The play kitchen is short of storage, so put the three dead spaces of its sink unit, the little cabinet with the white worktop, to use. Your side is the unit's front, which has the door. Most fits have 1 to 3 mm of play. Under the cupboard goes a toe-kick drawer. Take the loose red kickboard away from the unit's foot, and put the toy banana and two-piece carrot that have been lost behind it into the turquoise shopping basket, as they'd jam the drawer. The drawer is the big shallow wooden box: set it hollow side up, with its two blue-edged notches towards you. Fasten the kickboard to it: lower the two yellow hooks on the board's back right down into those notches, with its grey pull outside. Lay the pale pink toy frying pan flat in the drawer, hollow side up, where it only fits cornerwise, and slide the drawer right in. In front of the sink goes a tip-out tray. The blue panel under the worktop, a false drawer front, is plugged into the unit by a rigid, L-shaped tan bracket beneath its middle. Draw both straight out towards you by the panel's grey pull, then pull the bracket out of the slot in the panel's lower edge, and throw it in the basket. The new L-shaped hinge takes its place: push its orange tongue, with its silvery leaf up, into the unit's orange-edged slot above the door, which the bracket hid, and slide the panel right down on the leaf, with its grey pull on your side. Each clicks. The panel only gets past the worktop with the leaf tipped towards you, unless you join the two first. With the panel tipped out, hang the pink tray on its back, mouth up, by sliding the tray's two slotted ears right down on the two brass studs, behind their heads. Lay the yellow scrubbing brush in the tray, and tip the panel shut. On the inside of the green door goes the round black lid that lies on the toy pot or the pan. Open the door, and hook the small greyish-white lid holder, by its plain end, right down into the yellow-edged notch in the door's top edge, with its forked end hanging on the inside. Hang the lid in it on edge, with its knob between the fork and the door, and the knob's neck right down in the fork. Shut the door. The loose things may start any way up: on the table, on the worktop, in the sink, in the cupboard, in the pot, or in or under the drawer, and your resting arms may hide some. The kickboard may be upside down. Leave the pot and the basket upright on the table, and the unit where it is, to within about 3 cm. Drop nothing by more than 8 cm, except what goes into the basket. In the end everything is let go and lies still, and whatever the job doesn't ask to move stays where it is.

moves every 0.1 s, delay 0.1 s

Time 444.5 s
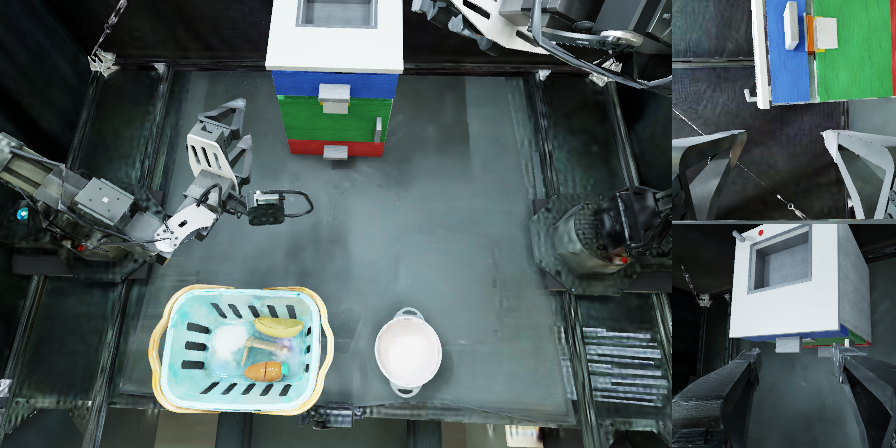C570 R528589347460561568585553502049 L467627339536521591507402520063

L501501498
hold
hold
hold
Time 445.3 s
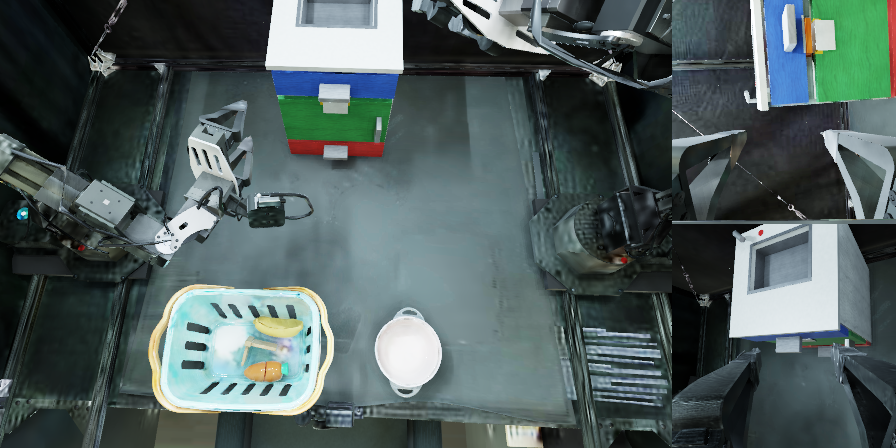C570 R528589347460561568585553502049 L467628339537521591507402519063

hold
hold
hold
hold
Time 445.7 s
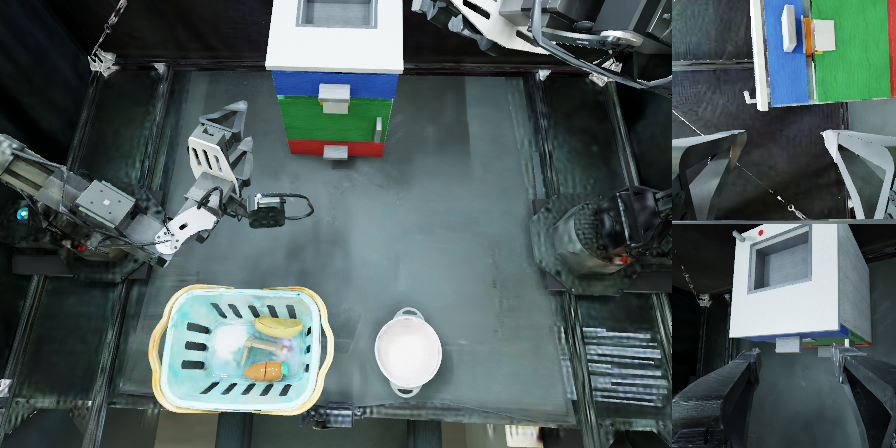C570 R528589347460561568585553502049 L467628339537521591508402519063

hold
hold
hold
hold
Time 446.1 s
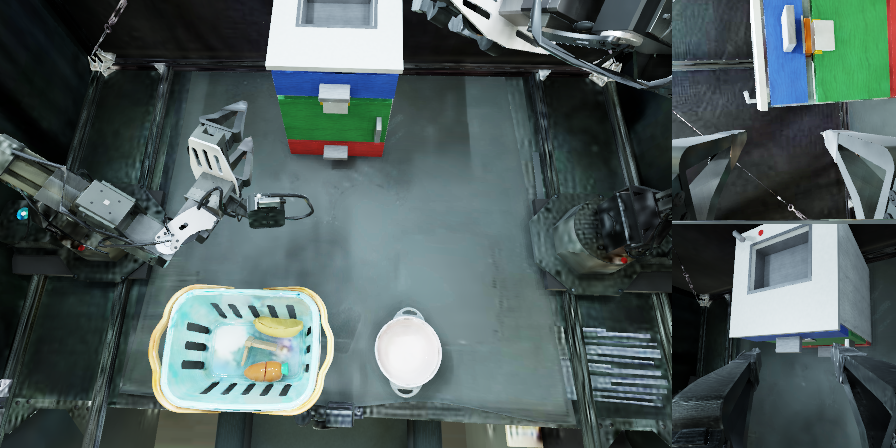C570 R528589347460561568585553502049 L467628339537521591508402520063

done
